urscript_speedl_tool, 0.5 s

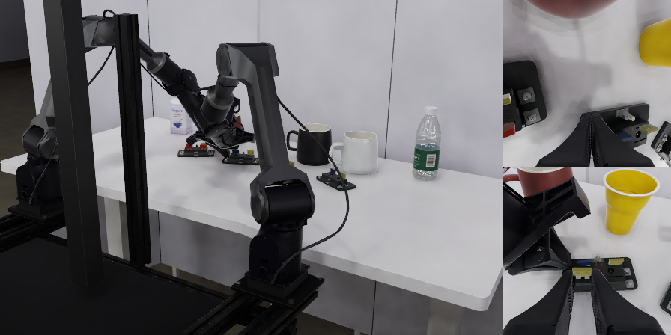R -52 439 1502, 18 51 84, 98 1 -21, 16. L -68 480 1561, 50 86 8, 86 -49 -12, 0. Camera 500, 0 32 95, 100 0 0

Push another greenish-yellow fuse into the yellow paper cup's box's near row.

speedl(in_tool([-0.010, 0.001, 0.009, 0.02, 0.04, -0.02]), a=5) # right
rq_move(255) # right
speedl(in_tool([0.000, 0.000, 0.000, 0.00, 0.00, 0.00]), a=5) # left
rq_move(255) # left
